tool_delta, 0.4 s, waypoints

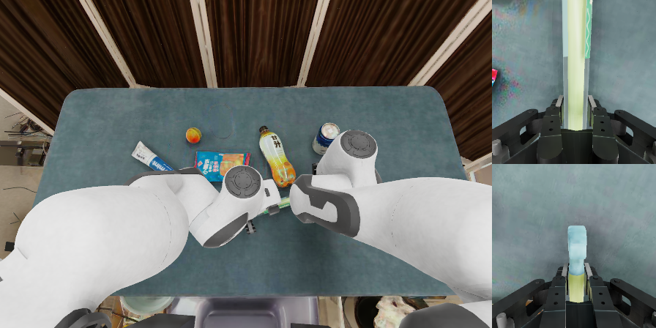R 216 813 245, 1 100 1, 31 1 -95, 17. L -11 825 170, 0 100 1, 31 1 -95, 27. Camera 859, -1 93 38, 100 1 0

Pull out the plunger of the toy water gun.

R498505456499499501483 L498504455499500501474
